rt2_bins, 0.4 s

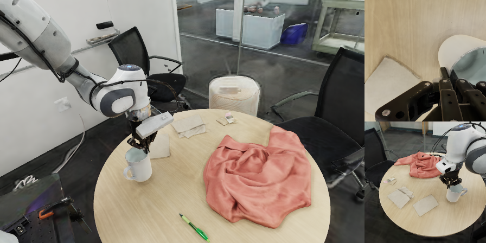R 529 109 133, -3 -1 -100, -98 -17 3, 5. Camera 342 -535 745, 39 70 -60, 83 -54 -9

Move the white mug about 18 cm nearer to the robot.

0 126 128 128 128 128 128 254
